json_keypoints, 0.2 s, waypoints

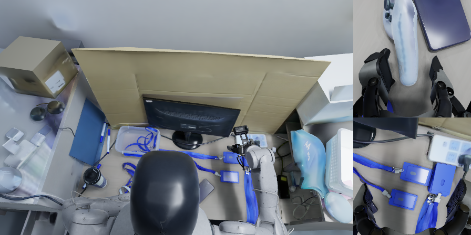R 464 -350 212, 57 15 -81, 26 -96 1, 121. L 223 -51 28, 32 -63 -71, -87 -48 3, 56. Camera 2 -38 1338, 47 3 -88, 7 -100 1
{"right": {"points": [396.0, -367.2, 309.3, 445.5, -281.7, 211.4, 482.4, -417.4, 212.6]}, "left": {"points": [184.6, 25.1, 112.4, 190.1, -69.0, 28.9, 256.6, -32.2, 26.4]}}

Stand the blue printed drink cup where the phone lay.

{"left": {"points": [179.5, 36.0, 138.0, 185.1, -58.2, 54.6, 251.8, -21.1, 52.2]}}
